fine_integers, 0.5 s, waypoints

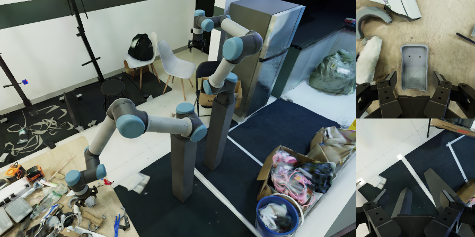R 332 -244 516, 0 1 -100, -65 -76 -1, 85. L 133 957 37, 0 0 -100, 3 -100 0, 60. Camera -627 962 1265, 50 -51 -70, -72 -69 0
33249,-24434,51628,-29324,10876,84,8495,13305,95678,3653,31410,427,-57,6010

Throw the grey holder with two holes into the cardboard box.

33243,-24432,51618,-29324,10876,88,8493,13451,95692,2027,31427,405,-61,6002
